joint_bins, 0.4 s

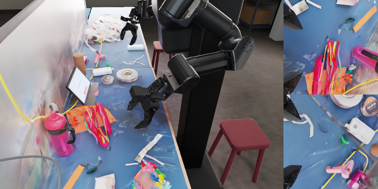R joints 42 -30 -45 -98 14 6 67, 184 -579 140, 37 14 -92, 63 -76 14, 96. L joints 51 0 31 -143 43 60 -2, 194 299 136, 55 -14 -82, 27 -91 33, 94. Camera 228 1046 815, -9 -81 -58, -99 10 0

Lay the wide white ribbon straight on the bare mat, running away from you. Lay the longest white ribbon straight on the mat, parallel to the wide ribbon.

135 119 130 146 136 114 126 225 127 129 132 133 174 146 180 231
